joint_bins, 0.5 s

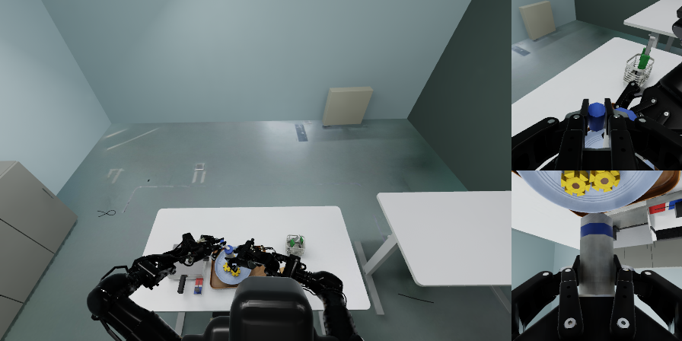R joints 57 1 22 74 -121 30 -4, 409 145 163, 39 74 -55, -88 47 1, 41. L joints -99 58 44 -97 80 21 -23, 429 169 263, 55 -72 -43, -80 -60 0, 20. Camera -54 -2 1239, 69 1 -72, 0 -100 -2

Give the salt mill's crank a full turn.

128 128 128 128 128 128 128 59 127 134 130 122 133 130 129 131
